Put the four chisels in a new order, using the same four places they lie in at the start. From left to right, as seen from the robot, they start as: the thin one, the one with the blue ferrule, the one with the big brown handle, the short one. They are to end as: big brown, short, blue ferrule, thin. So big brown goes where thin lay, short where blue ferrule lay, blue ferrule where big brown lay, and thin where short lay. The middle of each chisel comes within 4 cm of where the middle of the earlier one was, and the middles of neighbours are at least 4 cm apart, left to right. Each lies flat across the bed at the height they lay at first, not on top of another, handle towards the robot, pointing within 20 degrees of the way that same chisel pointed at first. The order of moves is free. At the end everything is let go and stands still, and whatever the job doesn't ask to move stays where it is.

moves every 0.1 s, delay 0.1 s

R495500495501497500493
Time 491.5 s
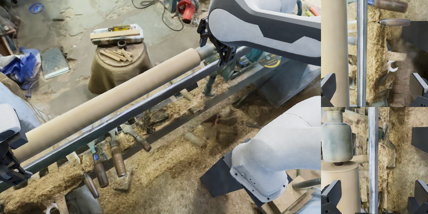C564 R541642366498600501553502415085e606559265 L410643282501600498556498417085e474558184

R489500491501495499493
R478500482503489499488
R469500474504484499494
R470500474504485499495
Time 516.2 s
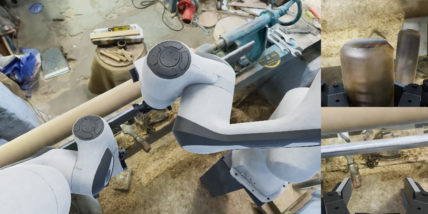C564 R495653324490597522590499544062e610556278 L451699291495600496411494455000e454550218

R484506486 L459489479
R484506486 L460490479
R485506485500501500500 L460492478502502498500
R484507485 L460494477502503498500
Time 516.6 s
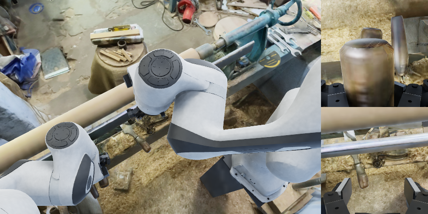C564 R491654321490597522590500543062e606555279 L439697284495600496411494454000e452550208

R484507486 L461496476502503498500
R484507487500501500494 L462498473502503497500
R484506487500501500494 L466500471502502496500e450518444
R484506488501501501500 L470500472502501496500e462519446
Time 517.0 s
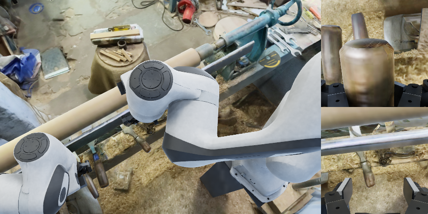C564 R487656318490597523590500543058e603554280 L426696279494600497411493455000e447552200

R484506488 L471500472502501495500
R484506488 L472500475502501495500
R484506489 L471500476502502496500
R484506490500502500500 L466500475502502497500
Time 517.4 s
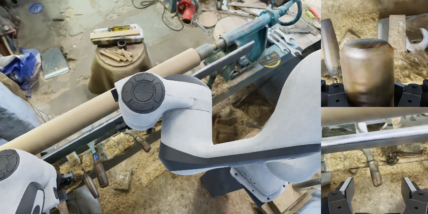C564 R483658314488596524590500543056e599553281 L414696269497600498411496454000e440556186

R484507490 L461500474502502497500
R484507491501502500500 L459499474502503497500
R483507490501502500494 L456498474501503498500
R482507489501502500494 L453498475501503499500
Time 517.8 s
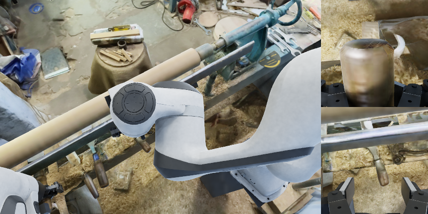C564 R479659311489596525591500542055e595552282 L406696262499600499411499454000e441558181

R484506490 L457498478e496506489
R482507488 L463499481e494505492
R480508487500501501500 L468499484
R478509486501502501500 L478499491
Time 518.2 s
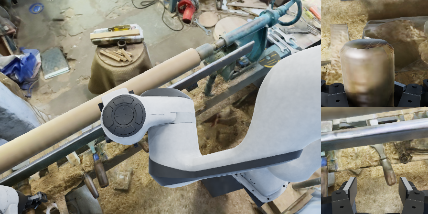C564 R475661307488596527591500542050e589551283 L394696255500600500411500454000e441559178

R477510485 L484499495
R477511484501502500494 L489499497
R476511484500502500494 L491499498
R476511484500502500494 L491499498
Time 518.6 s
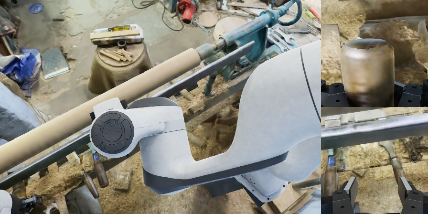C564 R469664303488595529591499541044e583551285 L393695255500600500411500454000e441560177

R476510484 L491499498e493504496
R476510485500502500500 L492500499e493504495
R476510485501502500500 L495500500
R475516485 L498499502
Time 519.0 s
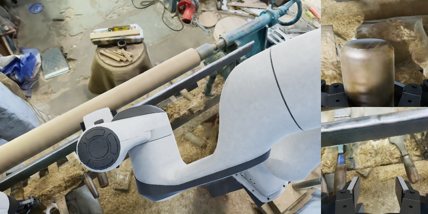C564 R464666299487595530591500541042e576551288 L391695254500600500410500456000e440560176

R475522486502502500500 L500500502
R475532489
R474540491502502500500
R475542494502502500500 Le497504495
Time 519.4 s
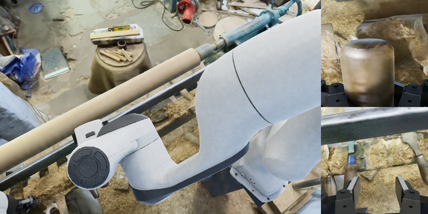C564 R457671295485593533591501541042e566553293 L390695254500600500410500457000e439561175

R475545494 Le497504494
R475547492502502500500
R474548492502502500500 L500499502
R480537494502502500500 L500499502
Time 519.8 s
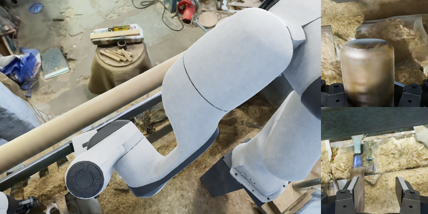C564 R451683294483592535591501540042e553557301 L390696254500600500410500457000e439562174

R482534496503502499500
R483529499504502499500
R484526500505502500500 Le497504494
R485524499504502500500 Le497505493
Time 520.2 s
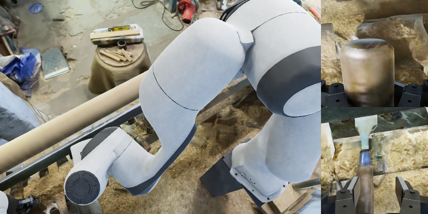C564 R446693292483592535592501540042e542563306 L390695254500600500410500456000e438562174

R487521500504502500500
R490517501504502499500
R491514502504502499500
R493511502504502500500
